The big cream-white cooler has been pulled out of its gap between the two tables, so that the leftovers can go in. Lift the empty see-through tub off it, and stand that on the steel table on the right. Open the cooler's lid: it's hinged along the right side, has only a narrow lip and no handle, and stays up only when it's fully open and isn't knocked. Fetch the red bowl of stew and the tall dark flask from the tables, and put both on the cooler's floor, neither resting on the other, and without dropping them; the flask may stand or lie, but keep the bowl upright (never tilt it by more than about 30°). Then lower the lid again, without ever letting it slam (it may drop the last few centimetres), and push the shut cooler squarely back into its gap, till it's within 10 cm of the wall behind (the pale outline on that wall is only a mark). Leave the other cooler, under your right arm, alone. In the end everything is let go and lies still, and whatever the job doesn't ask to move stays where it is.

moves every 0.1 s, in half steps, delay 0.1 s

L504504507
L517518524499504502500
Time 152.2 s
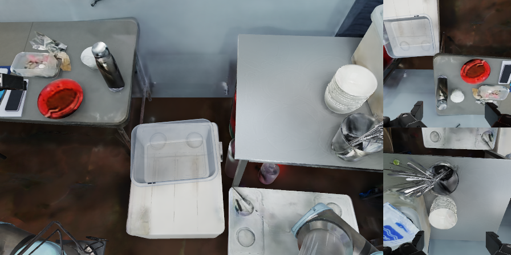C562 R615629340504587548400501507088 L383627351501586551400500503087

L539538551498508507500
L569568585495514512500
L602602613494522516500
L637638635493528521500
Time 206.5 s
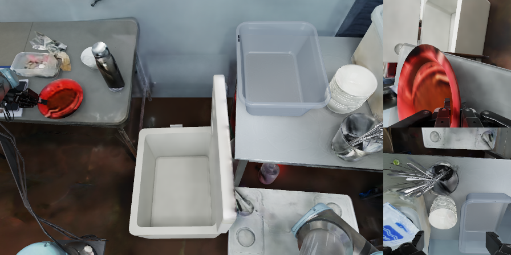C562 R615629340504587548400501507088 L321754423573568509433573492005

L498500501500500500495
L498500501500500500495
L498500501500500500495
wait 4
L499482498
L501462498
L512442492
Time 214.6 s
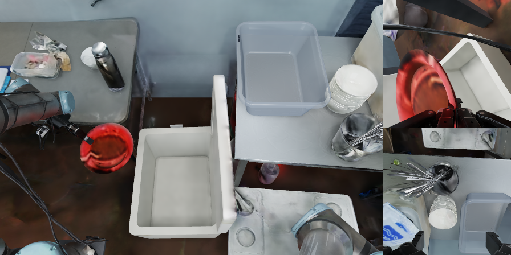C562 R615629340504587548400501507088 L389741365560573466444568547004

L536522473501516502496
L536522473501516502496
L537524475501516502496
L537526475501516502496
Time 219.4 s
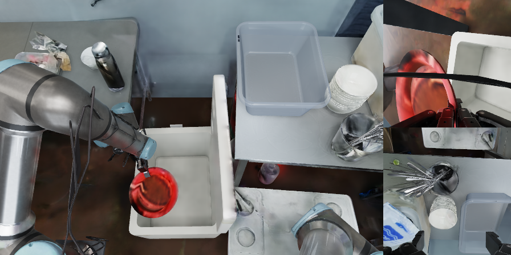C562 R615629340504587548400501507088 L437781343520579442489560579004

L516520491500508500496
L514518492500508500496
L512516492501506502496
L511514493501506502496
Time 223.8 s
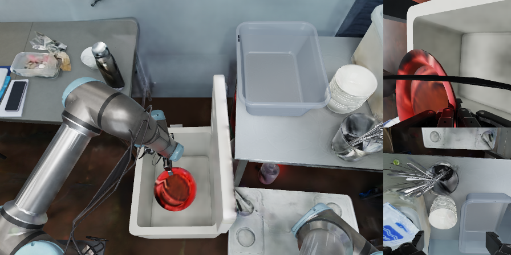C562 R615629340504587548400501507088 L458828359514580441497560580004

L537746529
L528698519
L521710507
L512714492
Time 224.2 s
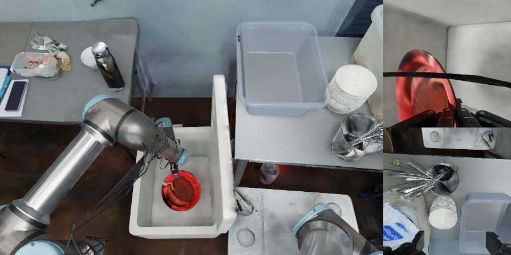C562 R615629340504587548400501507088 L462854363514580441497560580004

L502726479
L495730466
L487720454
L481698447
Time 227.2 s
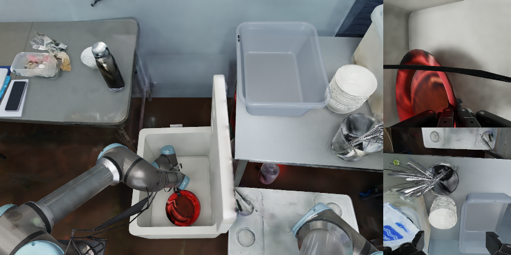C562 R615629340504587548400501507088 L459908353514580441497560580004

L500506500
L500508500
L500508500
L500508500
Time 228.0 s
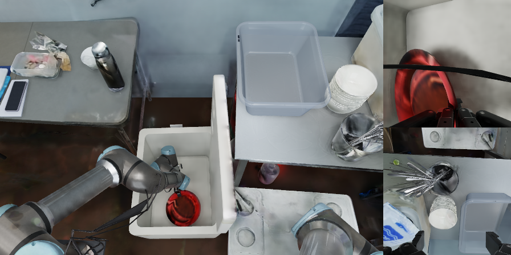C562 R615629340504587548400501507088 L459909353514580441497560580005

hold
hold
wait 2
L501498502500500500540
L501498502500500500540
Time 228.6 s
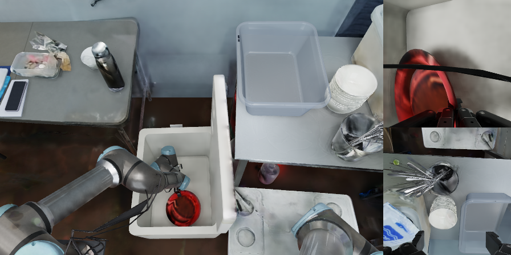C562 R615629340504587548400501507088 L459909353514579441497560580005

L501498502500500500540
L500498500500500500540
L501498502500500500540
L500500500500500500540
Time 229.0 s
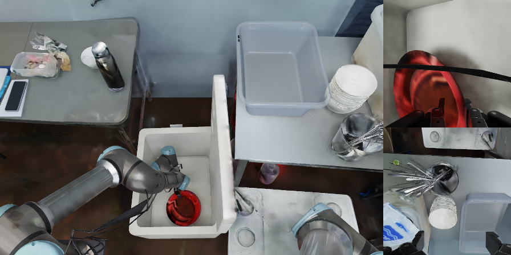C562 R615629340504587548400501507088 L459909353514579441497560580043

L501500502500500500540
L500500500500500500540
L500500500500500500537
L500500500500500500524
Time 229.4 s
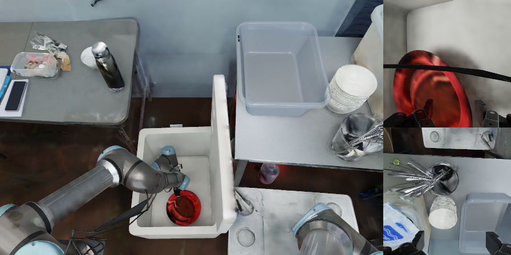C562 R615629340504587548400501507088 L459909353514579441497560580078

L500500500500500500510
hold
hold
hold
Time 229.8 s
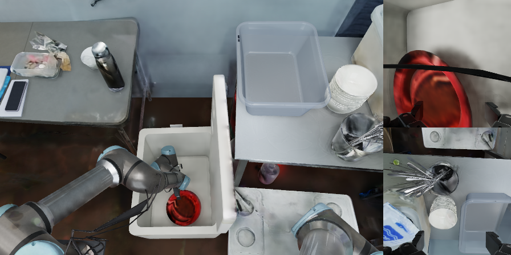C562 R615629340504587548400501507088 L459909353514579441497560580087

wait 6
L496470509507488509500
L495440520511478518500
L492396525518474522500
L491358529525474524500
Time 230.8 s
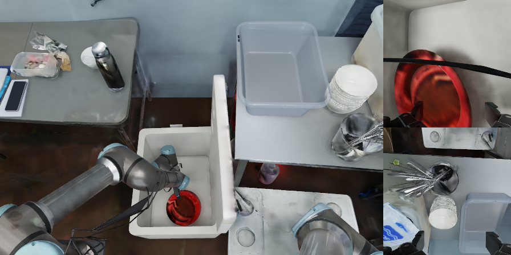C562 R615629340504587548400501507088 L459905354514582444490557581087

L493330527528482519500
L493360519522488513500
L494352516522494511500
L494346516523494508500
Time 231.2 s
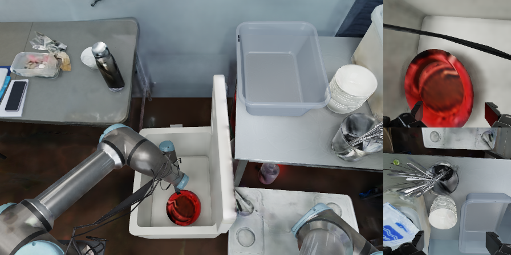C562 R615629340504587548400501507088 L458887358511588454480548586087

L495330520525494508500
L497314526527490509500
L497354519522492506500
L500350521523490508500
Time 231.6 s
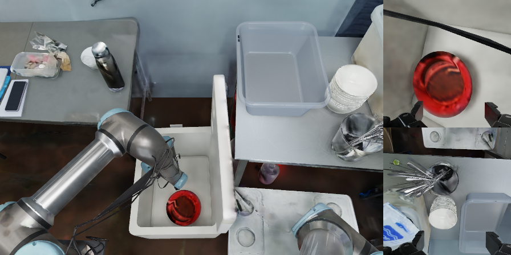C562 R615629340504587548400501507088 L458867361509593464476538589087

L501346525525484508500
L504330530527480509500
L504316536530472510500
L504356528523476508500
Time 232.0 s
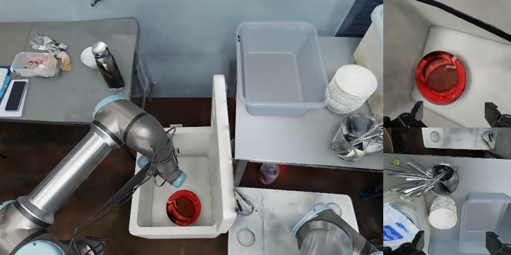C562 R615629340504587548400501507088 L458849364508596474469527591087

L503352532525472508500
L496350536530468504500
L489334542536462503500
L480326549541458499500
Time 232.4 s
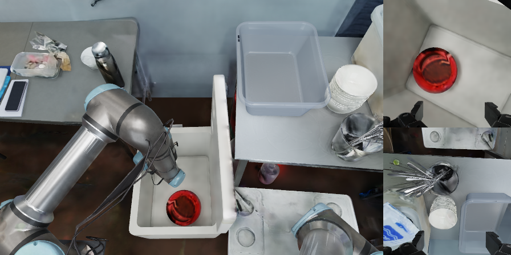C562 R615629340504587548400501507088 L459830369508599486457516589087

L482364538533466499500
L476366540534466497500
L468370542538464494500
L461362546543462490500
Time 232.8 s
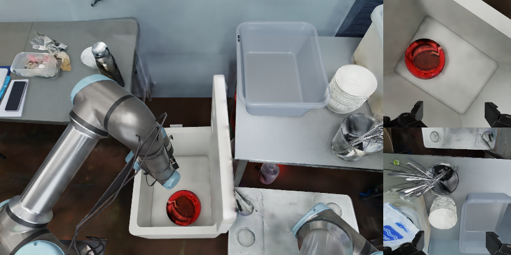C562 R615629340504587548400501507088 L456813374509600503444503583087

L454356550547458489500
L450352551548456487500
L448352554550456486500
L446350554550456486500
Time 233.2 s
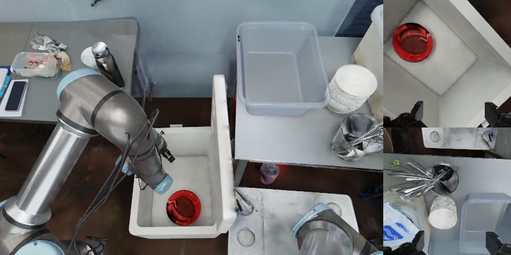C562 R615629340504587548400501507088 L451796380511596524430491571087

L446350554550456486500
L444350553550454486500
L443352555550454486500
L441356556552454486500
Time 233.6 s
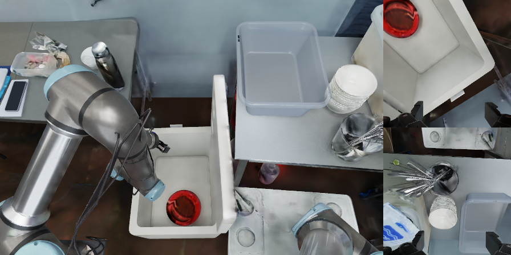C562 R615629340504587548400501507088 L444778387510588546418481554087

L440360560552454486500
L437366563552456486500
L434372568552456484500
L428378572550456484500
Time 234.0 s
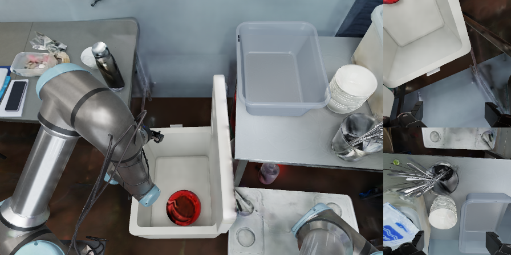C562 R615629340504587548400501507088 L437761395504576565408477533087

L424386577550456484500
L418394581550454486500
L416402585550454486500
L413410590552454486500
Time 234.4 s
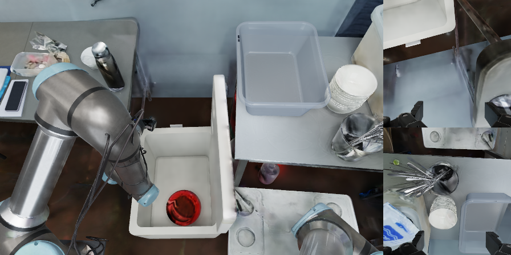C562 R615629340504587548400501507088 L428747405495560580403478510087

L424430577542462488500
L437446563535470490500
L449462549527476493500
L457472541521480494500
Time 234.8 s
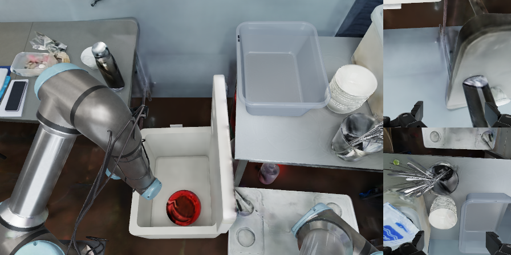C562 R615629340504587548400501507088 L420739414485546587402483492087

L462476535519484495500
L464478535517484495500
L470484527513488496500
L472484526513488496500
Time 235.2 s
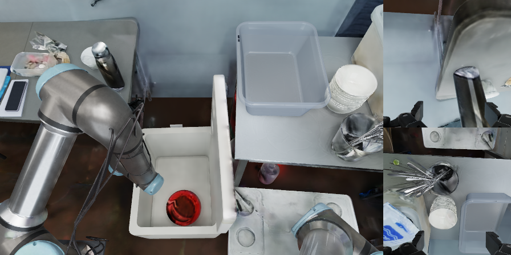C562 R615629340504587548400501507088 L416736418480539590402486484087

L470486527513488496500
L469486529513488496500
L467484532513486496500
L467484532513486496500
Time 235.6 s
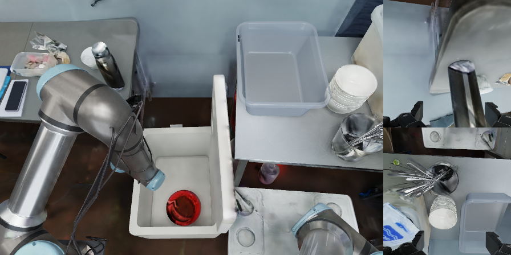C562 R615629340504587548400501507088 L412734422476535591403489479087

L469486531513486496500
L473486528513488496500
L479490520510492497500
L480492518510492497500
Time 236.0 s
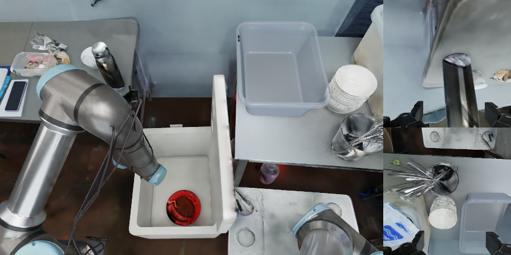C562 R615629340504587548400501507088 L409732425472530591404492473087

L482492517508492498500
L482492517508492498500
L482494517508492498500
L482494517508492498500
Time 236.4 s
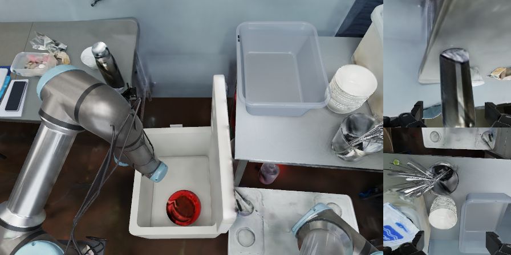C562 R615629340504587548400501507088 L407731427469527591405494470087

L483494515508494498500
L485494512506494498500
L487496512506494498500
L486496510504496499500
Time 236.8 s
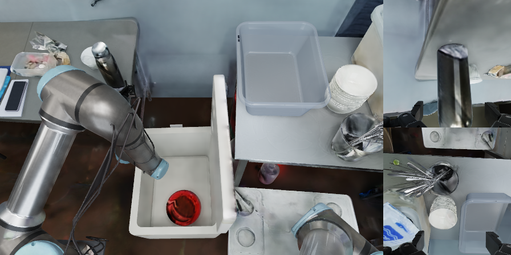C562 R615629340504587548400501507088 L405730429467525591406496467087

L488498510504496501500
L488498510
L490498509504496501500
L491498507
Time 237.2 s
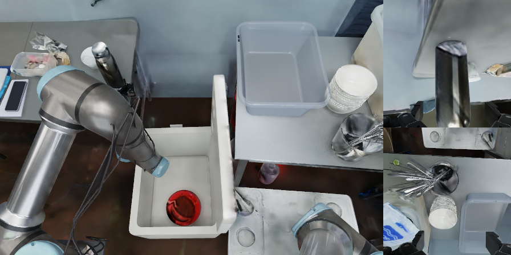C562 R615629340504587548400501507088 L404729431466523591406496465087

L491498507
L493500506502496499500
L493500504
L493500504502498499500
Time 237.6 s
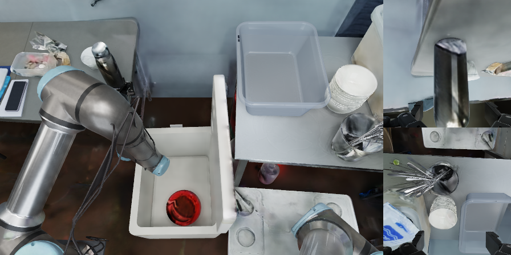C562 R615629340504587548400501507088 L403728431464522591407497464087

L493500504502498499500
L493500506504498499500
L493500506
L491500507
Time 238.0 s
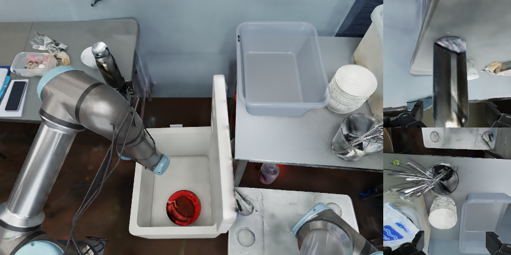C562 R615629340504587548400501507088 L403728432464521591407498463087

L491500505502496499500
L493500504
L495500504
L496502501
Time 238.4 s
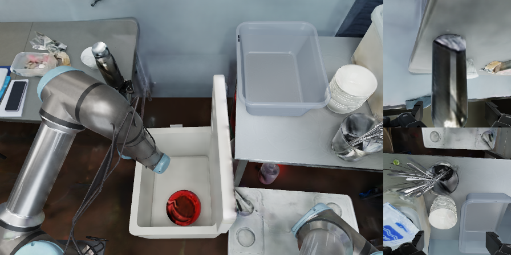C562 R615629340504587548400501507088 L402728433463520591407499462087

L496502501
hold
hold
hold
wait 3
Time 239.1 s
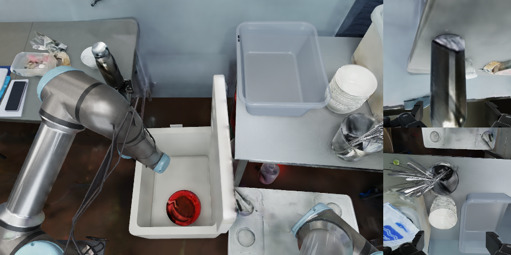C562 R615629340504587548400501507088 L402728433462520590408499462087

hold
L495508526
L478522587502500499500
L456530643504502499500
L446530658
L452522627
L465514584
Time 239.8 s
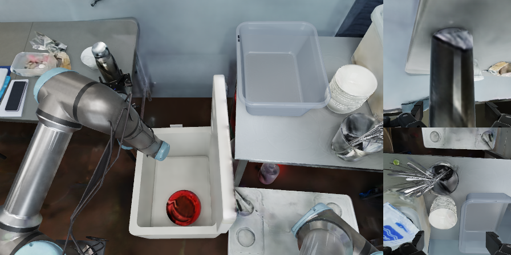C562 R615629340504587548400501507088 L397731448463519591407500462087

L480506547
L490504524
L496500509
hold
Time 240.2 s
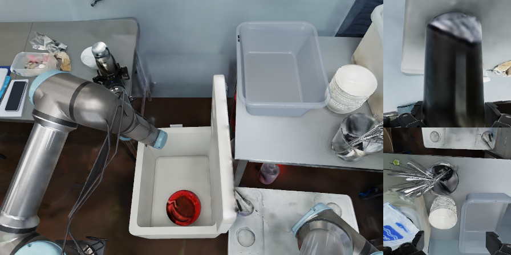C562 R615629340504587548400501507088 L394732455463519591407500462087

L504498493
L506498490
L506498490
L504498493
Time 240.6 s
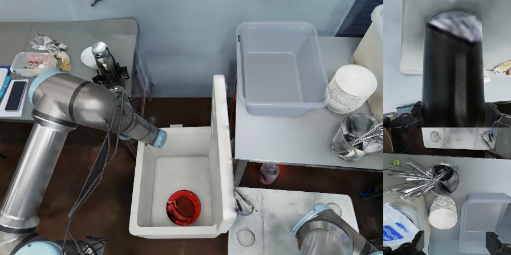C562 R615629340504587548400501507088 L394733455463519591407499462087

L503496495
hold
hold
hold
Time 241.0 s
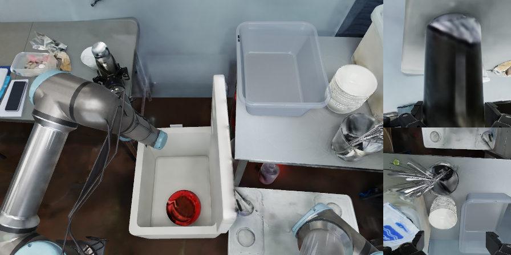C562 R615629340504587548400501507088 L395732454463519591407499462087

hold
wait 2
L499500502500500500460
L499502502501500502460
L498502501501500502460
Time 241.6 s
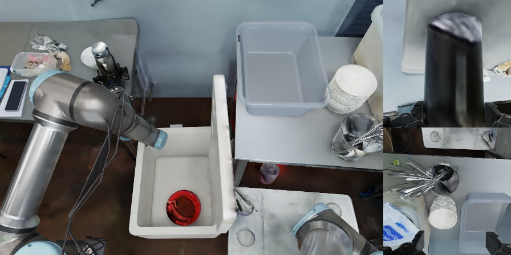C562 R615629340504587548400501507088 L394732454463519591407500462087

hold
L499504498500500500460
L499504498500498500460
L499504498498498501460
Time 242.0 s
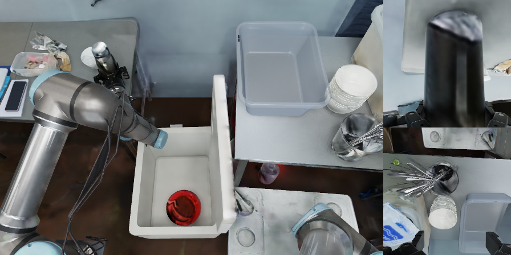C562 R615629340504587548400501507088 L394732454463518591407500463077

hold
hold
L502504499
L502504499
